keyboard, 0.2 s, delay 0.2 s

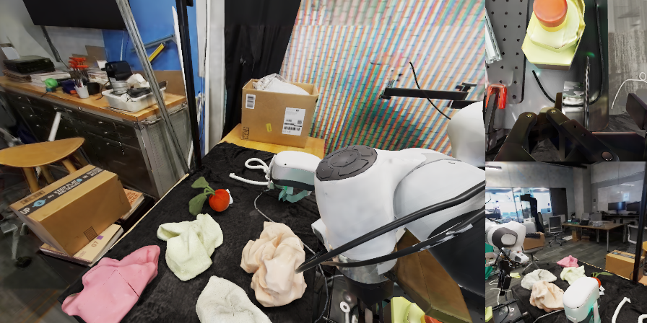R 262 439 132, 39 90 -19, -46 1 -89, 74. Camera 566, 2 56 83, 100 -3 0

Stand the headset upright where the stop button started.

> a12 r14 w27 q1 l1 z13
